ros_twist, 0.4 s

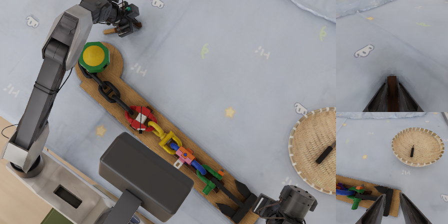R 281 -295 192, 34 5 -94, 12 -99 -1, 27. L 531 353 13, 37 -34 -86, -69 -72 -1, 17. Camera 167 -38 1190, 15 11 -98, 58 -82 0

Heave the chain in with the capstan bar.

right_twist: {linear: {x: 0.000, y: 0.000, z: 0.000}, angular: {x: 0.00, y: 0.00, z: 0.00}}
right_gripper: {position: 0.027}
left_twist: {linear: {x: 0.001, y: 0.001, z: 0.002}, angular: {x: 0.00, y: 0.00, z: 0.00}}
left_gripper: {position: 0.000}
